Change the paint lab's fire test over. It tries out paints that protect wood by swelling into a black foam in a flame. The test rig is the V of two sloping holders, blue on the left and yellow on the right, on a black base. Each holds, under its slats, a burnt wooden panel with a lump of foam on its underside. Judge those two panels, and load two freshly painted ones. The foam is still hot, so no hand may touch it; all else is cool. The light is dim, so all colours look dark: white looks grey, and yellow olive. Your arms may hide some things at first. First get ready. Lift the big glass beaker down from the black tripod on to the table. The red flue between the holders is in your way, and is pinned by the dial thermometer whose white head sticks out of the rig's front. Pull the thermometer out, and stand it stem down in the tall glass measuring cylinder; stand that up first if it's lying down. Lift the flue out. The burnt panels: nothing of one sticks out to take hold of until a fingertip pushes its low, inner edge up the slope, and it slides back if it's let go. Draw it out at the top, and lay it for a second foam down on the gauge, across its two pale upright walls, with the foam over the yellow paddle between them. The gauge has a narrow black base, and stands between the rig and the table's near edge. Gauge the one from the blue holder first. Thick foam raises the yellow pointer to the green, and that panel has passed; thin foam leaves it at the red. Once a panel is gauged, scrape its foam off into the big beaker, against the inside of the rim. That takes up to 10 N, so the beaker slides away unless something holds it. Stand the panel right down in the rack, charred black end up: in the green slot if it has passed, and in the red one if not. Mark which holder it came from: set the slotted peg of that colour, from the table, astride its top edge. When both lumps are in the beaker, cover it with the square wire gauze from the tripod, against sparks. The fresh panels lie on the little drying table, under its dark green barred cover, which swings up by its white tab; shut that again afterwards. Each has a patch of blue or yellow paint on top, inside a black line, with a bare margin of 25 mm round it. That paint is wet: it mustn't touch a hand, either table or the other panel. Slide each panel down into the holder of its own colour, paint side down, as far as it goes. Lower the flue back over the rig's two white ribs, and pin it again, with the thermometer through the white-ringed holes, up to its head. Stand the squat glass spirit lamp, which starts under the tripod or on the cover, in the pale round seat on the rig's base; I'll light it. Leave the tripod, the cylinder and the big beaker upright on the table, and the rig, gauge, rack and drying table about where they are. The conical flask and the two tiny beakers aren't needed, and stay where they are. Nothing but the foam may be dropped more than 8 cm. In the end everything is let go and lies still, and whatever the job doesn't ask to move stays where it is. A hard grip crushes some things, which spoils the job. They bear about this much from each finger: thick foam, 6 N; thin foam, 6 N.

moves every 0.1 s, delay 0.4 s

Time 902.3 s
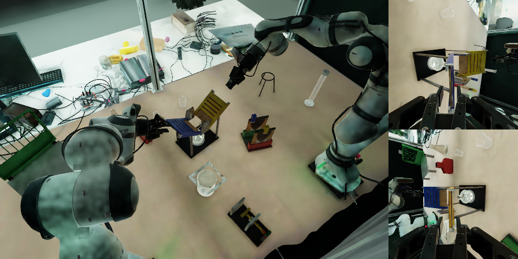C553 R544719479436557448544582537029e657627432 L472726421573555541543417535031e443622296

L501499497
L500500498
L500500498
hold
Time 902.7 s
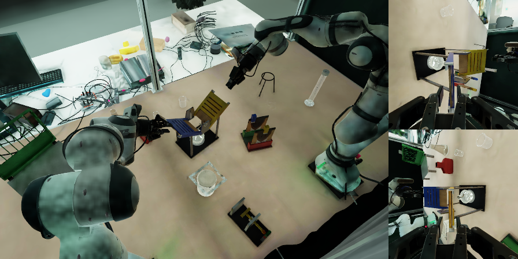C553 R544719479436557448544582537029e657627432 L473726420573554541543417535031e444622296

L484487487
L469473476
L456471474499502504540
L450471476498503508540
L450476480497504510537
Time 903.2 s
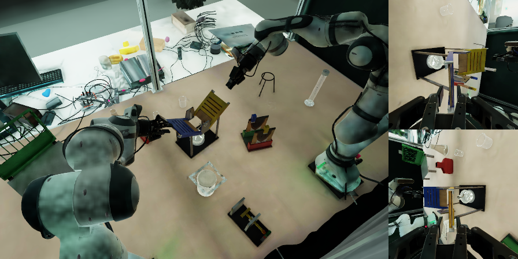C553 R544719479436557448544582537029e657627432 L473726420574554540542416535031e443622296

L452483486496504511527
L452488491496504512517
L450490496496504513508
L463492499496503511500
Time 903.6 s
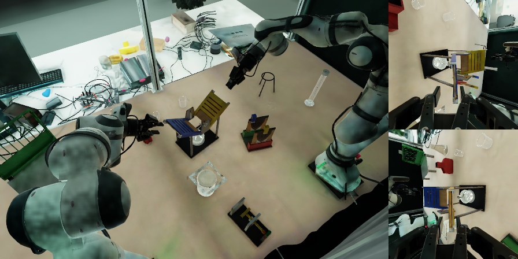C553 R544719479436557448544582537029e657627432 L461721416572557539547418533048e440621290

L462492500496503511500
L459492501496503512500
L452492501495504513500
L460493502496503510500
